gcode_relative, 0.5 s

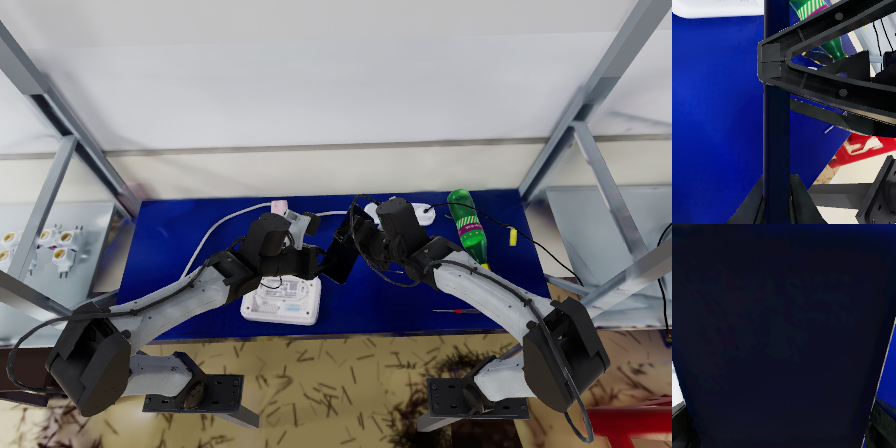R 297 -34 170, 44 63 -64, -14 -66 -74, 81. L 254 13 171, 32 -77 -55, -46 -63 62, 10. Camera -132 -18 972, 51 2 -86, 2 -100 -1

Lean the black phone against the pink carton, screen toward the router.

T1 G91 G1 X0.4 Y0.8 Z0.7 A0.0 B0.5 C0.0 S98.2
T2 G91 G1 X0.2 Y1.7 Z-1.2 A0.5 B-0.2 C0.2 S0.3
